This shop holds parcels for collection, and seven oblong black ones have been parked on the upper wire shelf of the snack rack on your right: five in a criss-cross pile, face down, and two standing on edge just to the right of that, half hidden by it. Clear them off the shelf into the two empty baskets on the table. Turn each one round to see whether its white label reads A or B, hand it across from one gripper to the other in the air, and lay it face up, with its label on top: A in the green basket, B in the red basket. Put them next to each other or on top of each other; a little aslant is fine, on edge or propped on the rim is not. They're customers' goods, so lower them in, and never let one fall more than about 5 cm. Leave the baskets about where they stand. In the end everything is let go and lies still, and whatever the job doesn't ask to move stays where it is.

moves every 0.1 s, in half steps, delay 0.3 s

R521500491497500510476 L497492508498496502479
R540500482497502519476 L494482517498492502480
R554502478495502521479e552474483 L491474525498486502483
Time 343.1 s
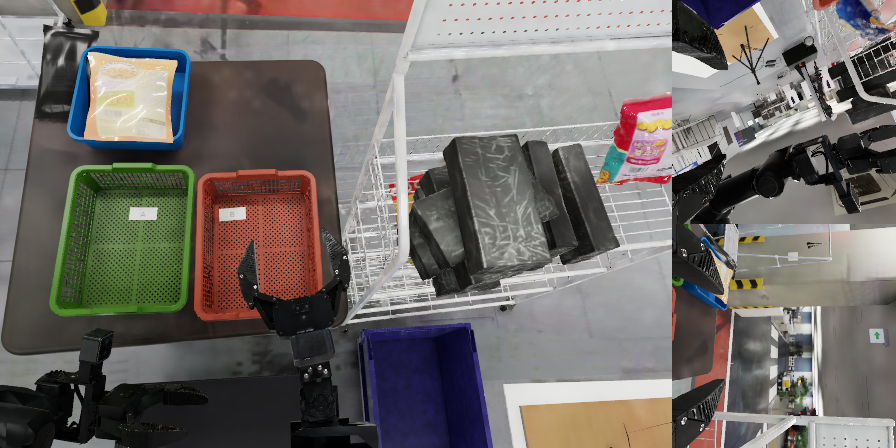C569 R496652309479501598598499521100e515636160 L470695235599496490493409460100e391649175

R553500476495502521489e569470484 L489472526496484503492e479492483
R551504477495500519500 L486466530496484503500e475490481
R551506477495502521500 L481468527495486507500
R555504476495502521500e553464489 L485462534495482505500
R555504476493502523500e569458490 L485460538496480503500
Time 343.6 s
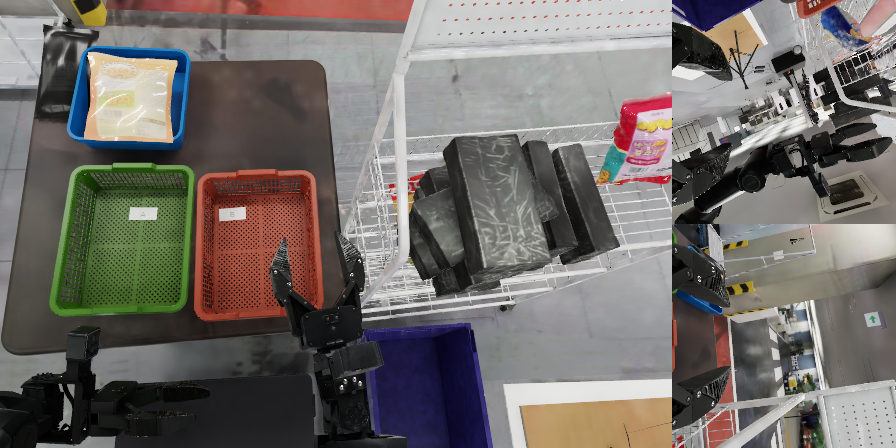C569 R507652305480500598597517520076e523631157 L469690241600498500498408462079e391648172

R551508475493500521500 L483460539496478503500e503490479
R549506475495502521500 L483462539495478505500e500490482
R553504476495502521500e539464493 L479468535493482505500
R554502478495502521500e548460495 L482464543494482503500
R551506477495500521500 L482466547495480505500
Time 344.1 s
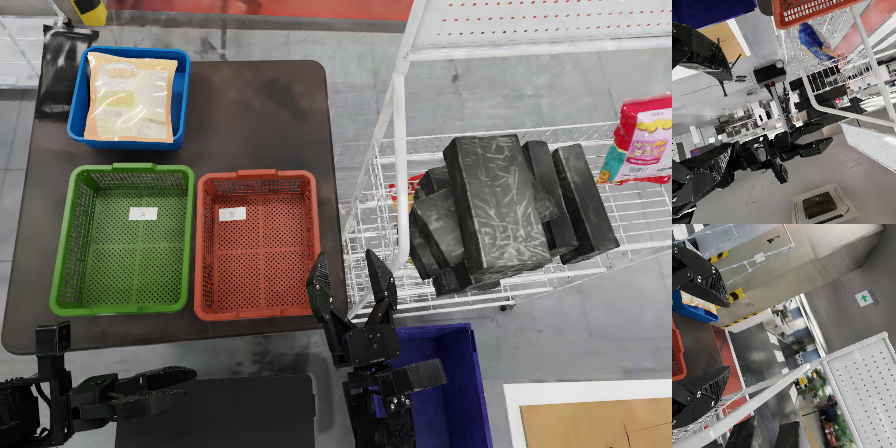C569 R520652299481500598591539517076e534623154 L465680250599503517508406467079e393646168

R551504477495500521500 L480468545493480505500
R554504478495502521500 L480470545492482503500
R554504478495502521500 L481474549492482503500
R554506478495502521500 L483476549492482503500
R554504478495502521500 L483476549494482503500
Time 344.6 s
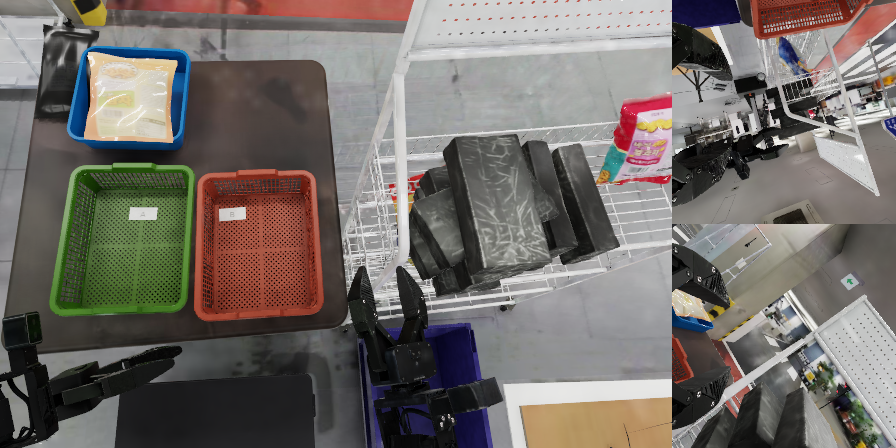C569 R533652293482500598580558514076e541615152 L461672261594508533517404476079e393645166

R554504480495502521500 L486480542494486503500
R556504480495500521500 L489482538494488501500e489504508
R556504482495500521500 L489486536496488501500e487504506
R556504484495502521500 L494492527494492501500
R554502484495502521500 L496490527494492501500
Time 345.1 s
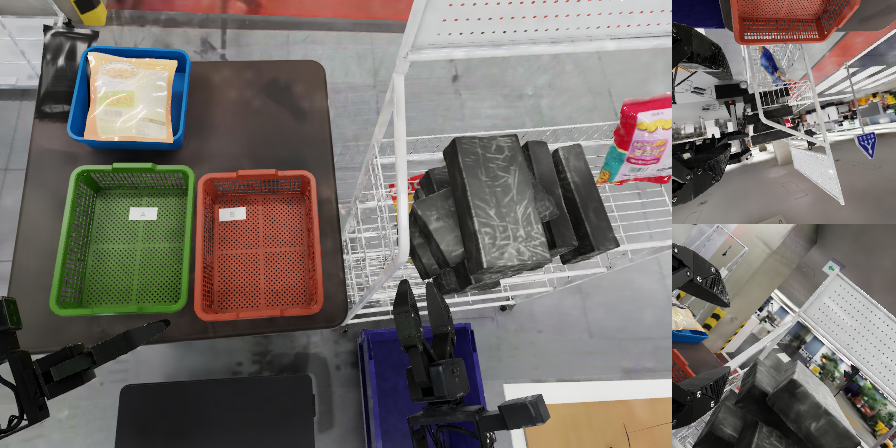C569 R547653288484500599566574511076e545609151 L457666273588513546522403486079e393646167

R555502486495500521500 L492488531496492501500e481502507
R557502488495500521500 L492490529496492501500e468502504
R559504488495502521500 L497496523496494503500
R559504488495502521500 L497494525496494501500
R557502490495502523500 L494488529496492499500e475502510
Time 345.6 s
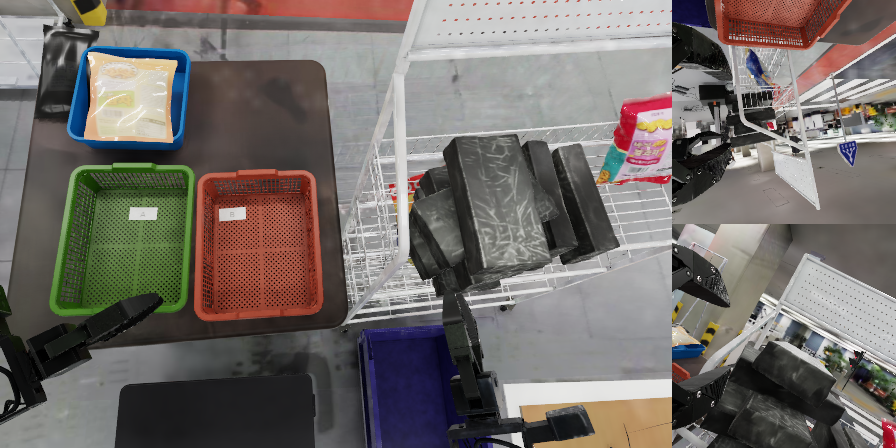C569 R560653285484500599548587507076e551603153 L455663281583516553524403493079e390646169

R559502492497502523500 L494490531496492499500e465500509
R557502492497500521500 L499496522494496503500
R560504494495500521500 L500494526496494501500
R560502494495502521500 L496490531498492498500e473502512
R556502494497502519500 L498494527496492499500e459500512
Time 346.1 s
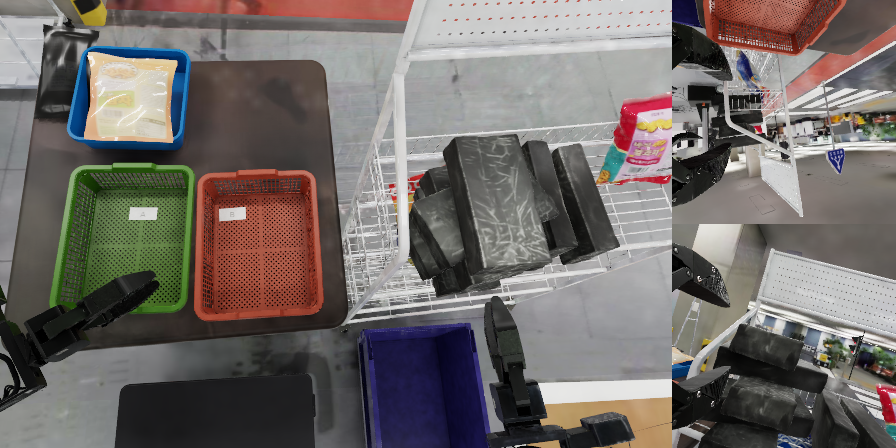C569 R574653282486500599528596504076e557599157 L453662288579520558525403499079e385647171

R548502495496502517500 L502498514496498503500
R538502499498502512500 L504494512498498500500
R522502499499500506500 L499494510
R518502500499500506500 L499496508e455494510
R518500500499500506500 L499496510498498500500e443494514
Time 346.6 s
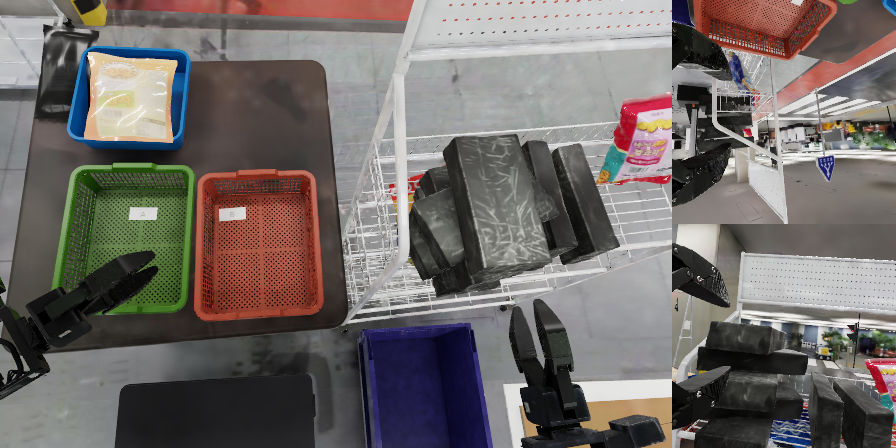C569 R587653281487500599511599501076e564597163 L452662295575522562525403504079e380648174

R518500500499500506500 L505500503
R516498502499500506500 L506494503
R516498502499500506500 L501496506500498500500
R516498500 L499500506e475496508
R516500500501502504500 L501498506498498500500e469494510
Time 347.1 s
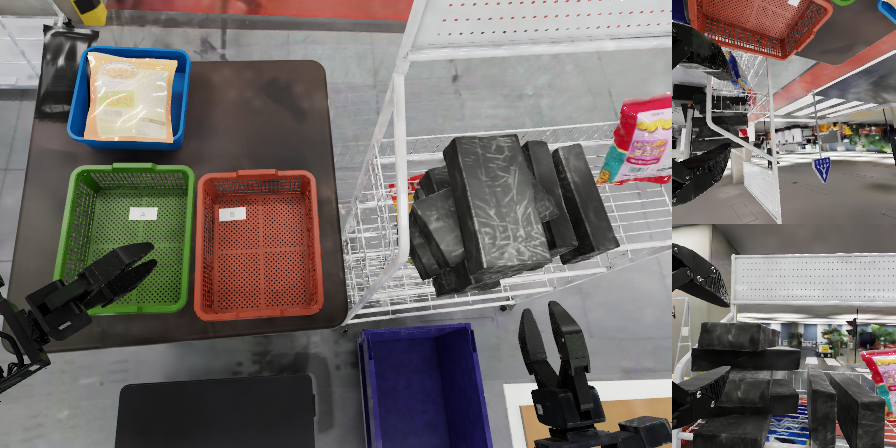C569 R592653281486501599504600500076e566596166 L451661297574523563525403506079e374647176

R512500500 L504498499
L504496499
hold
hold
hold
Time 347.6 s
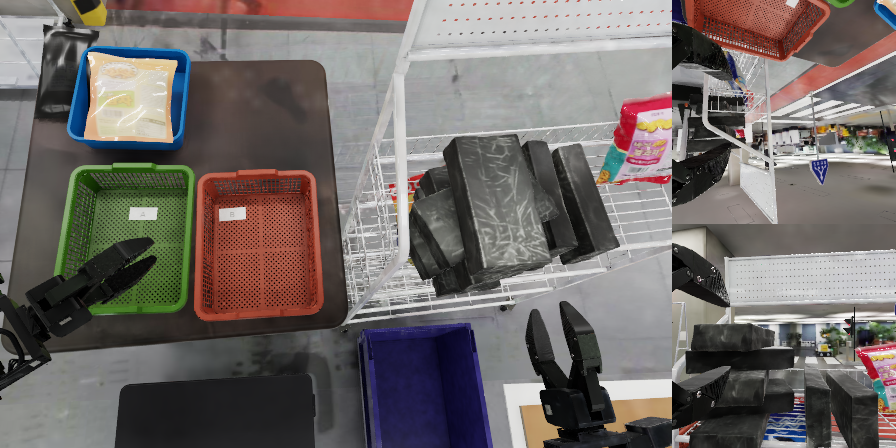C569 R595653281487500599501600500076e568596168 L451661299573524564525404507079e371647178

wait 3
R486500512498502500500
R473500526498506502500
R468496533500506502500
R468496535500506502500
R475496540
R477498541500502500500
R486498542
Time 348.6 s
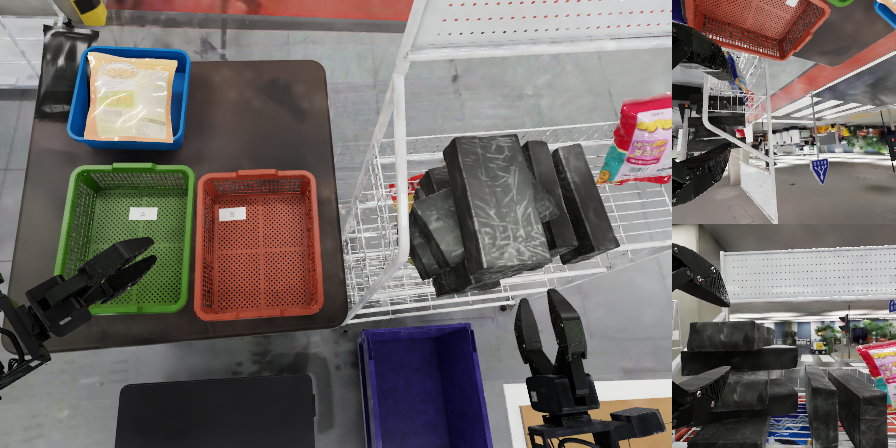C569 R591654286491502600500600498076e566597166 L451661299573524564525403507079e371647178

R491498536
R496498529
R498500516
R500500512
R500502514
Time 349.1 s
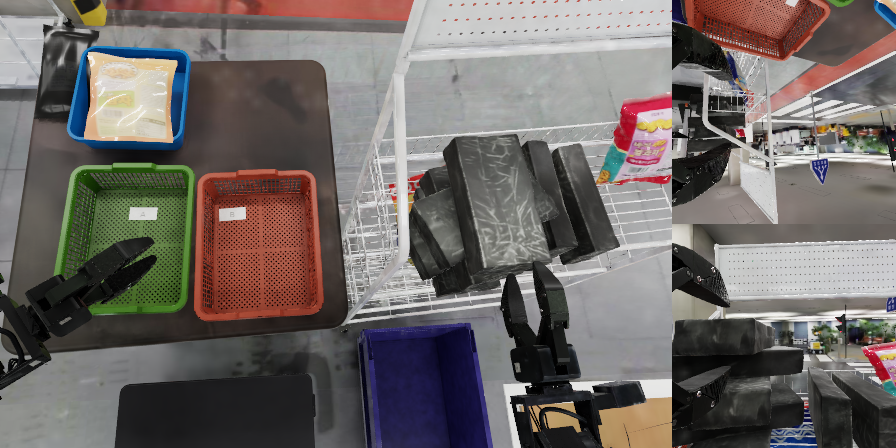C569 R587653296493502600500600498076e566601168 L451660299573524564525403507079e371647178

R498500516
R500500514
R500500514
R500500514
R499500510500502500460
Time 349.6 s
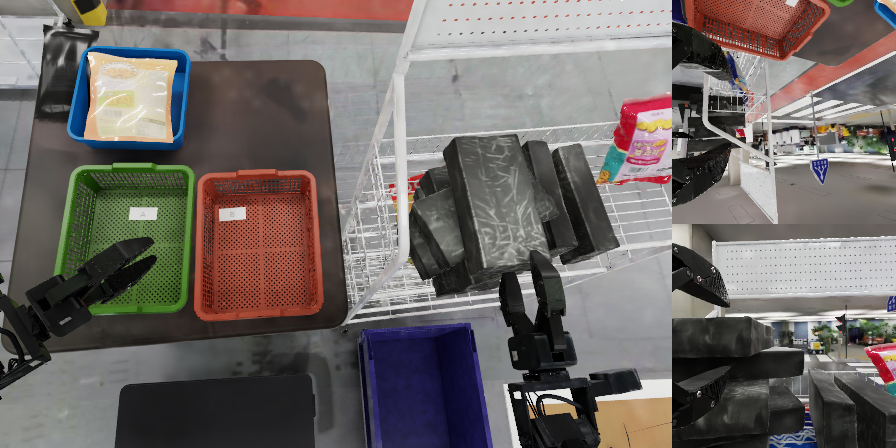C569 R587653299493502600500600498076e567602170 L451660299573524564525403507079e371647178

R501502504500502500460
R498500500500500502460
R500500498500500500460
R500500500500500500460
R500500500500500500460
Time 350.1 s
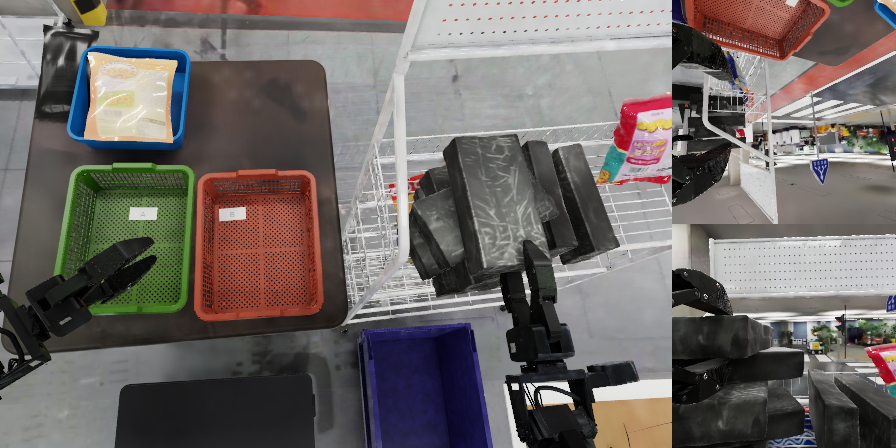C569 R587653302493502600500600498050e568603171 L451660299573524564525403507079e371647178

R500500500500500500460
hold
R488480487504500499490
R474462475508498501490
R461452469512498500490
R453450470512498500490
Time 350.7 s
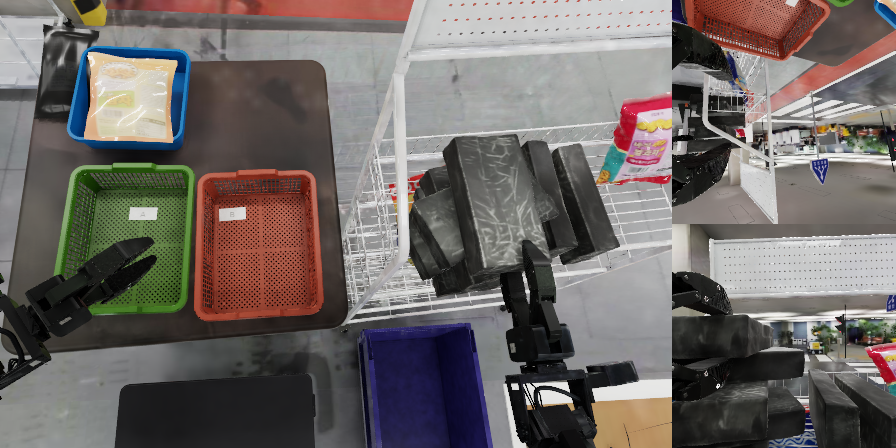C569 R586653301493501600500600499048e567603170 L451660299573524564525403507079e371647178

R456456472510498501490 Le482496504
R448462477508496501490 Le480494505
R440466478508496499490 L504500497
R453474484506496499490
R458482490504496499490
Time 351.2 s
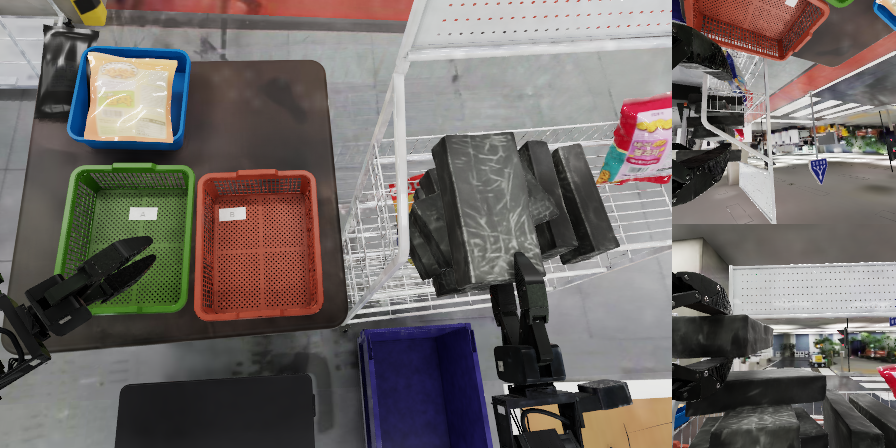C569 R576643294492493599499600507048e561601161 L451661299573524564525403507079e369646178

R452484488504496499490
R442488490504496499490
R442492492504496499490
R433496495504496499490
R427500498504496497490e467520482 Le488496504
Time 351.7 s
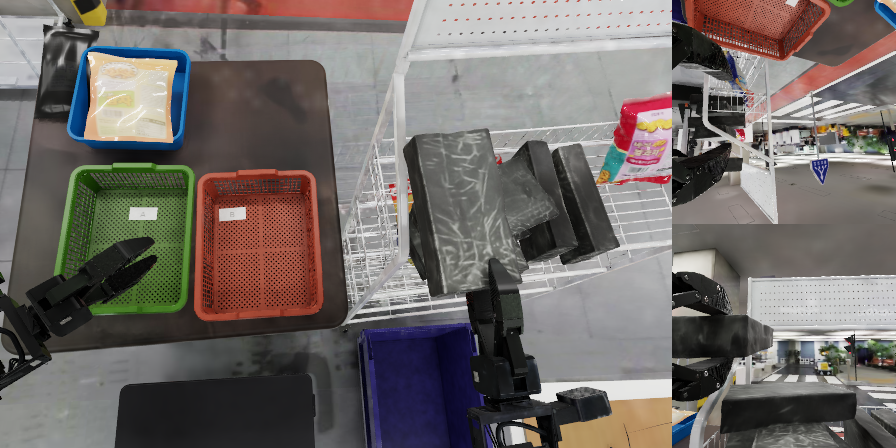C569 R564637291489488599500599512048e555600155 L451661299573524564525403507079e369646179

R423500499504496497490 Le488496504
R454496500
R452502503502498500490
R440508506501496496490
R424510506501496496490
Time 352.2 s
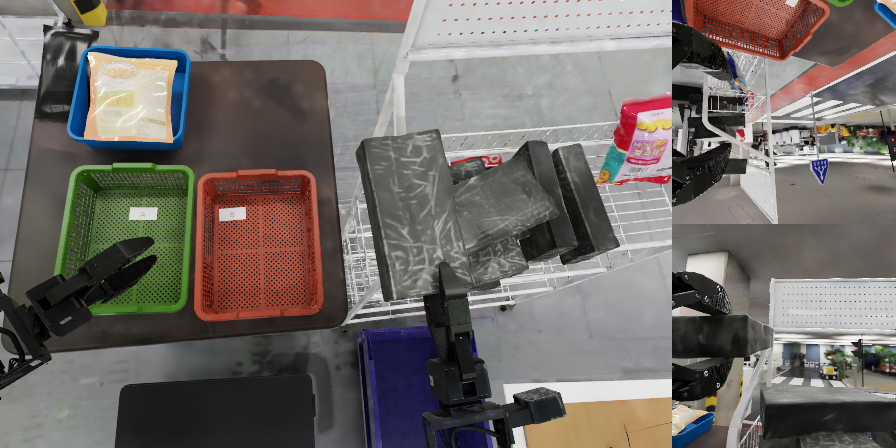C569 R548638289485487598502599514048e548604151 L451661299573524564525404507079e367646179

R454504504
R452506507500498498490
R441514510499496492490
R427516512501496494490
R457508508
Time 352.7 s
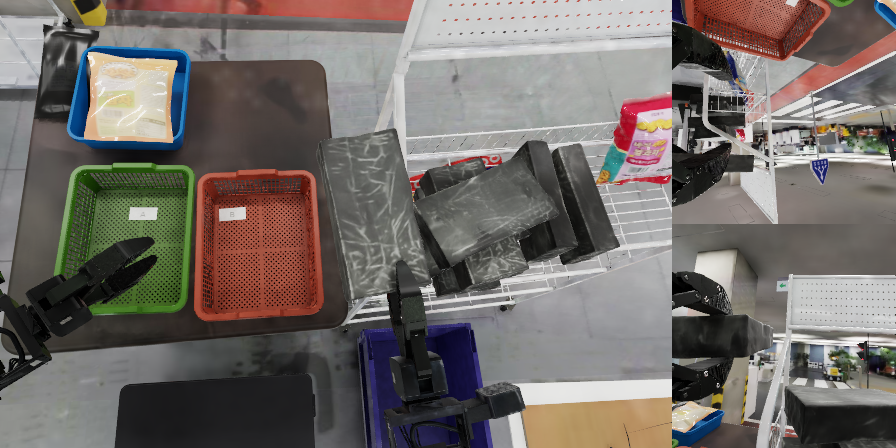C569 R535641290483487598506599514048e544608150 L451661299573524564525403507079e367646179

R463506507502498498490
R457512510501498494490
R445516512501498494490
R447516511501498492490
R449518511499498492490e498524514
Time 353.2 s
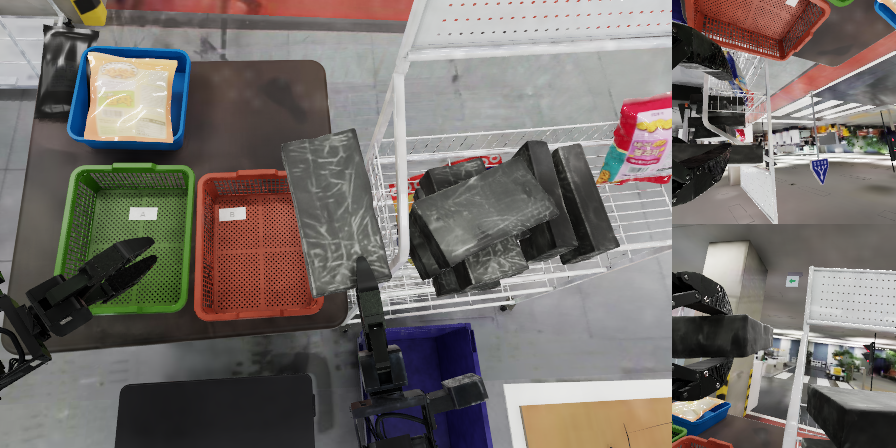C569 R522645293480489597512598513048e540614151 L451661299573524564525403507079e367646179

R449520513499498492490e500524516
R445520512501498492490
R447520513501498492490
R449520513501498492490
R449520513501498490490e497528521
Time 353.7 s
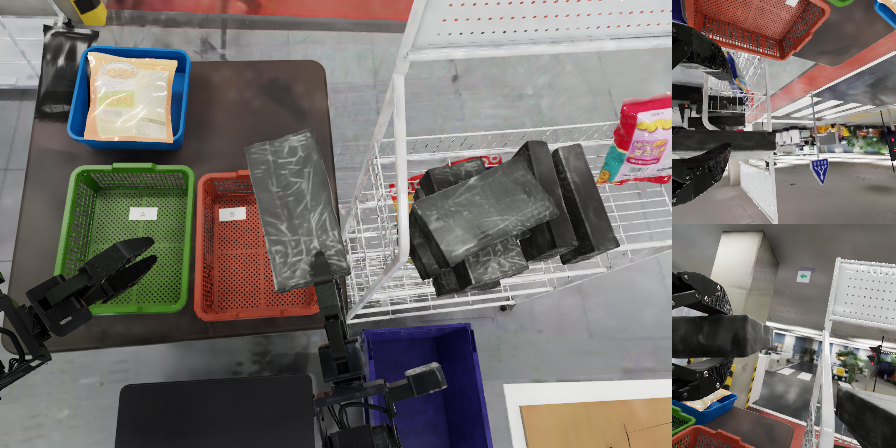C569 R509650295477492597520597513048e537621154 L451661299573524564525403507079e367646179

R449522513501498490490e501526524
R445522514501496490490
R447522513501498490490
R449520513501498490490
R449520513500498488490e496526527
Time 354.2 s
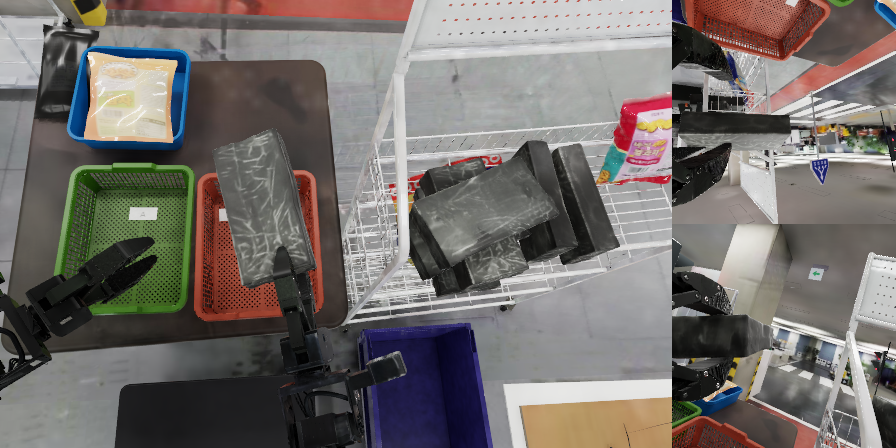C569 R496656299475494597529595513048e534628158 L451661299573524564525403507079e367646179

R452520515500498488490e500528530
R451518513501496490490
R459516510501498492490
R469512508501500494490
R482506504e515510522
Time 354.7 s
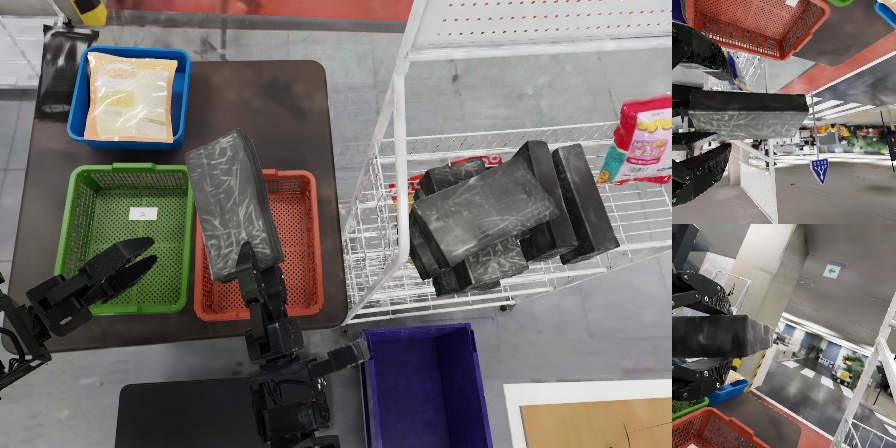C569 R483662302473497596540591514048e531635164 L451661299573524564525403507079e367646179

R486504504501498496490e523510523
R480506505501496496490
R480506505501498496490
R484504504
R486504504e510508517
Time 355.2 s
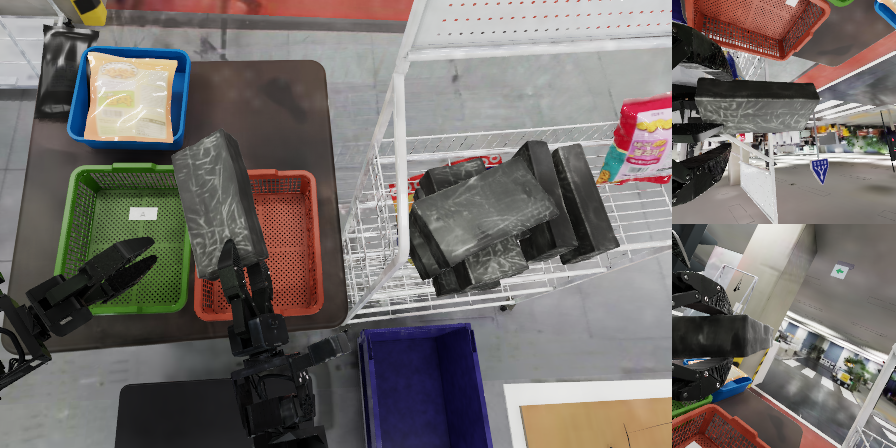C569 R478665304472498596544589514048e530638168 L451661299573524564525403507079e367646179

R488504504500500498490e515508520
R484504502501498496490
R488502502
R496500503514500456490
R500496500526502414490
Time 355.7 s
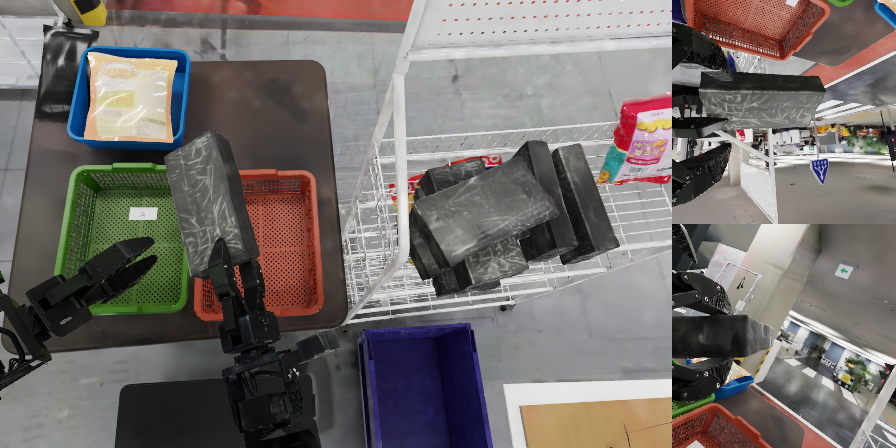C569 R474667304472499596546588514048e531640171 L451661299573524564525403507079e367646179

R502498500531502401490
R502500502531502401490e531498518
R505500503531502401490
R503498504531500401490
R503494504531500401490
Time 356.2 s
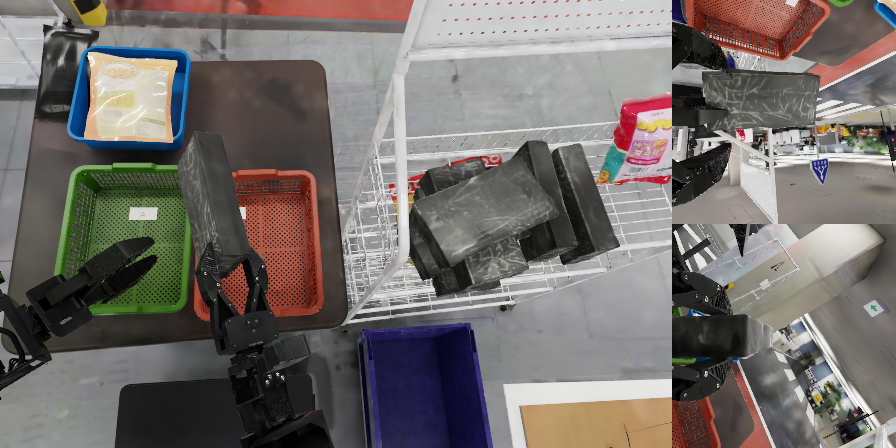C569 R473667304472499596587541526048e533641173 L451661299573524564525403507079e367646179

R505490503531502401490
R502488502531502403490e514492500
R498490498531500403490
R498496498531502403490
R498496498531502403490
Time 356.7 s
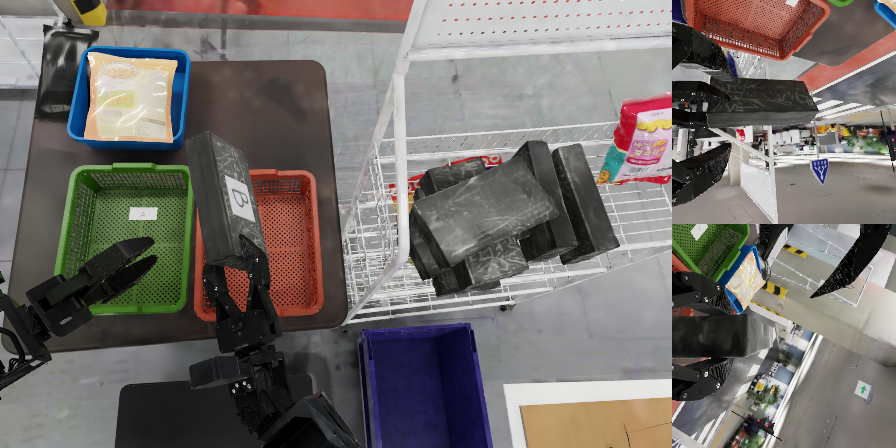C569 R473668305472499596581446524048e541639177 L451661299573524564525403507079e367646179

R496494499517500447490
R496494499505500489490
R498496500
R498494502
R500494502
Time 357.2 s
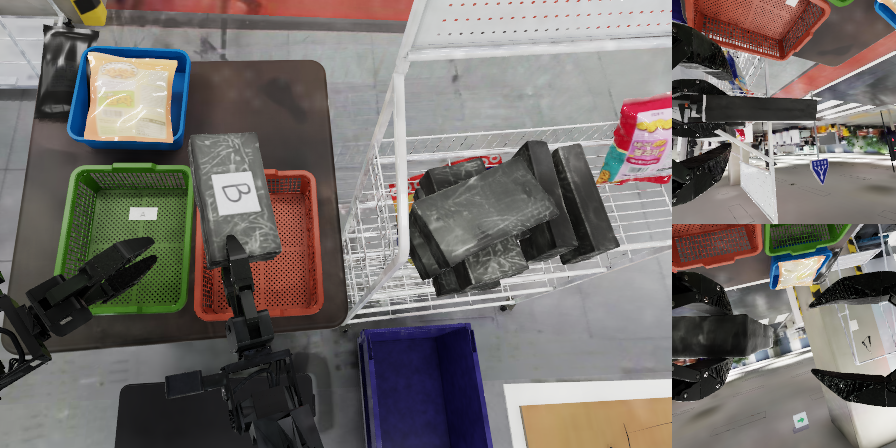C569 R473667304472499596525403506048e542639178 L451661299573524564525403507079e367646179

R500496500
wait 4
L514504512
L530510524
L539514533
L539514533500502498500
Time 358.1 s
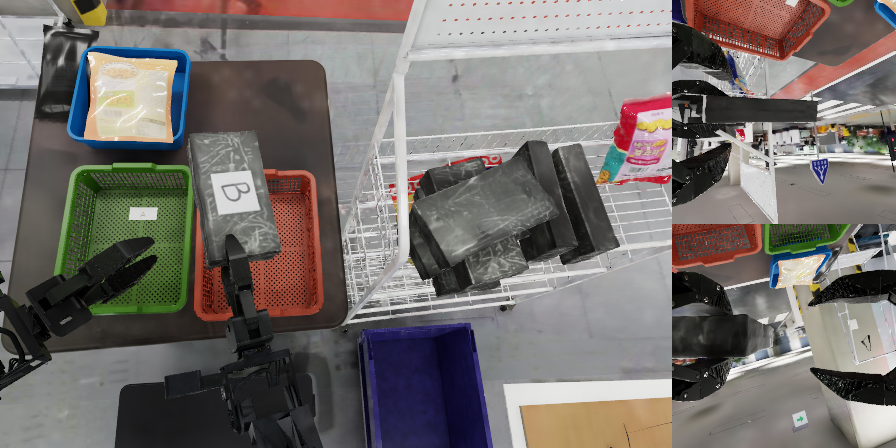C569 R473667305472498596525403505048e542639178 L451661299573524564525403507079e367646179

L539512535e513516547
L539514535e511512547
L538512529
L534510524
L525508521
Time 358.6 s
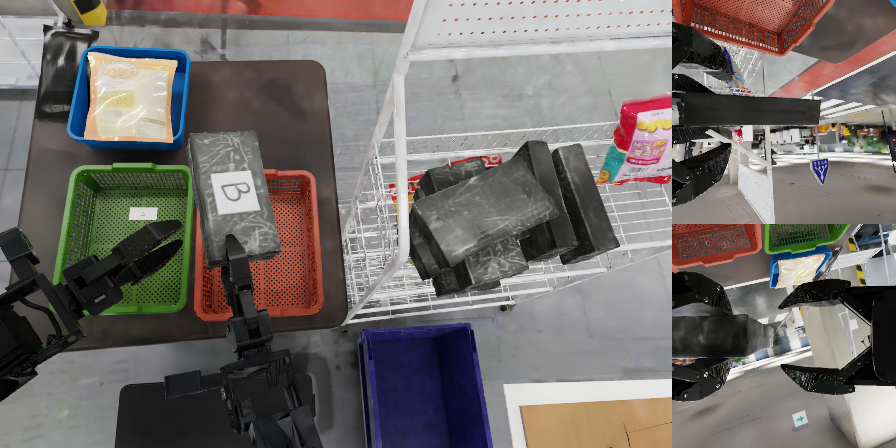C569 R473667305472498596525403505048e542639178 L460664307574523563524403507079e372650189

L514506512e491500523
L512504511e483498523
L515508506
L515506508
L512506511
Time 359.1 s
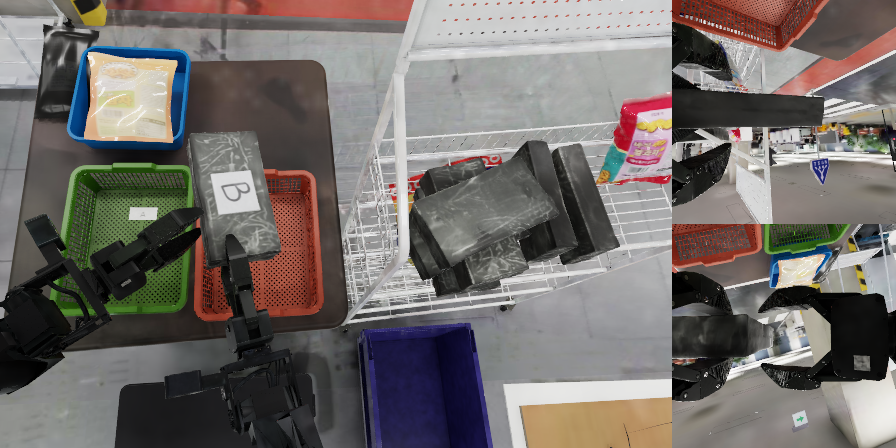C569 R473667305472498596525403505048e542639178 L466665312574523564524403507079e375652196

L512504511
L511506509e491498519
L509506509e485498520
L506506501500502502460
L502504500500502500460
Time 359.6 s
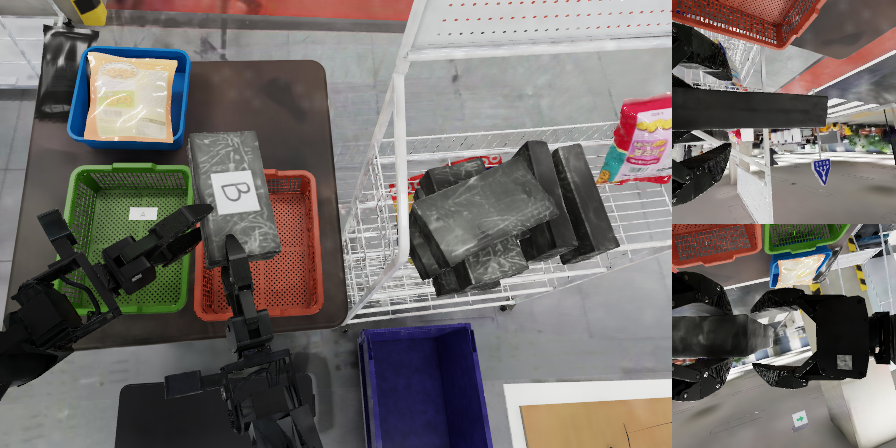C569 R473667305472498596525403505048e542639178 L469666314574523563524403507079e375652199

L500504500500500500460
L500504500500500502460
L502502500500500500460
L500502500500500500460
L500500500500500500460
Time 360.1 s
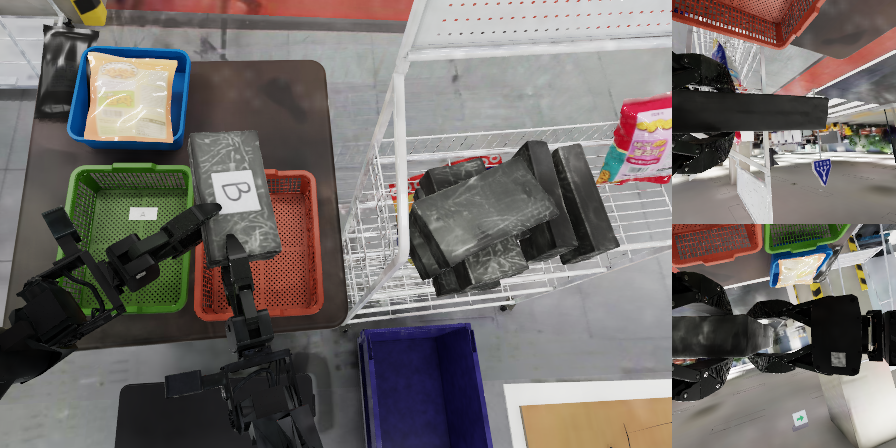C569 R473667305472498596525403505048e542639178 L470667315574523563524403506048e373652202

hold
R498500500498500500533
R500500498498500500533
R511504480500506500530
R525510464498512498515
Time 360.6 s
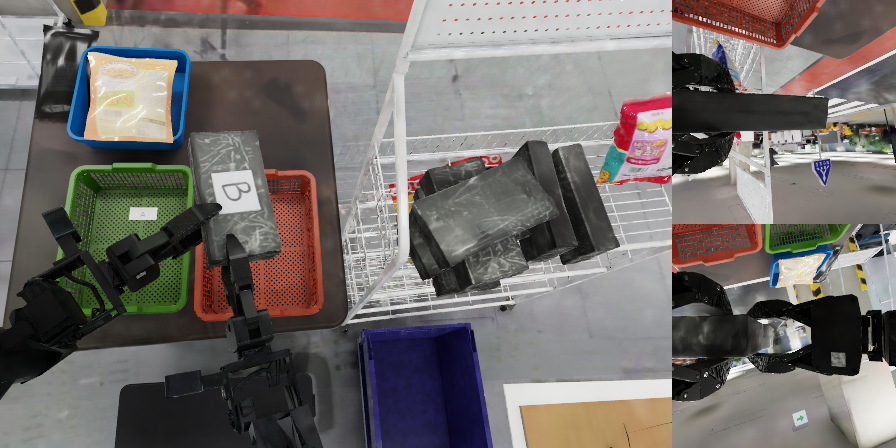C569 R473667305472498596525403505049e542639178 L470667315574523563525403506048e373652202

R534516457496514499505 Le487496508
R539512460498516498500 Le485496510
R546512465497516496500 L508520501501504506490
R548512469497516496500 L515540504502504512490
R553510475497518496500 L517554504500504514490
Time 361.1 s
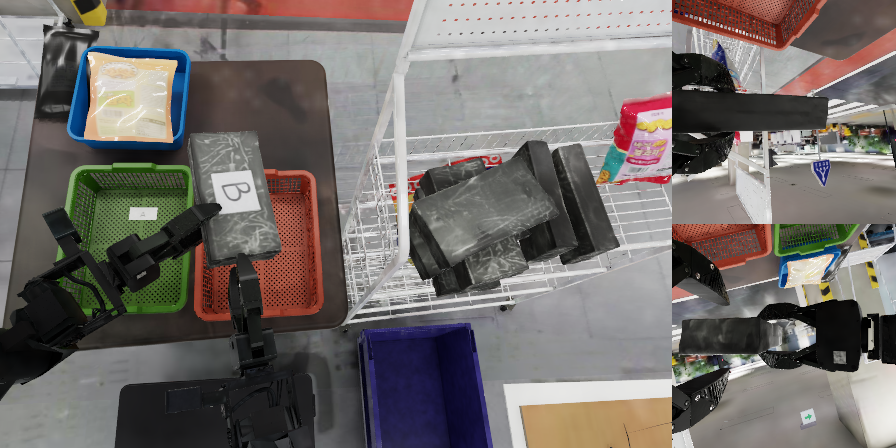C569 R478668298479499598524403504080e541636172 L470667315574523563525403507048e372652202

R553510476497520496500 L516554502500506512490
R556506482499520496500 L515554504500506512490
R557506486499518494500 L513556506500504512490
R561504492499520494500 L517554504500504512490
R562502493499520494500 L515554504500506512490e500498532
